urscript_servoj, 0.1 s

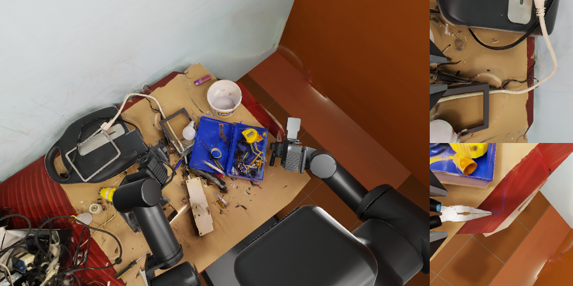R joints 26 -22 -3 -121 -80 37 -70, 303 -329 64, 35 -28 -90, -64 -77 0, 42. L joints -18 1 -8 -97 37 72 27, 552 97 144, 62 -19 -76, -7 -98 19, 26. Camera 204 56 1033, 25 -17 -95, -55 -84 0
servoj([0.4465, -0.3909, -0.0593, -2.1070, -1.3905, 0.6543, -1.2244]) # right
rq_move(154) # right
servoj([-0.3165, 0.0102, -0.1401, -1.6931, 0.6385, 1.2490, 0.4717]) # left
rq_move(192) # left

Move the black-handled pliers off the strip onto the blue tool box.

servoj([0.4357, -0.3763, -0.0232, -2.0241, -1.3239, 0.6183, -1.1488]) # right
rq_move(255) # right
servoj([-0.4355, 0.0094, -0.2667, -1.4313, 0.8326, 1.0841, 0.6322]) # left
rq_move(193) # left
